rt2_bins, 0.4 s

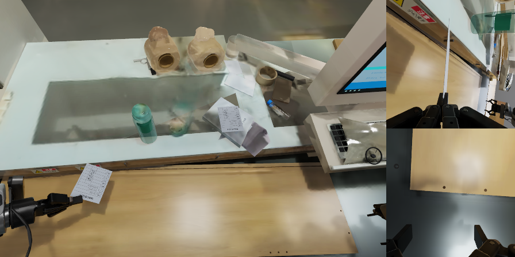R 175 -627 80, 0 10 -99, 100 -1 0, 88. L 354 396 175, 27 -83 -49, 18 -46 87, 2. Camera 174 53 893, 50 -7 -86, -10 -99 3

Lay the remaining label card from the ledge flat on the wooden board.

0 128 128 128 128 128 128 1 119 92 121 130 128 111 255
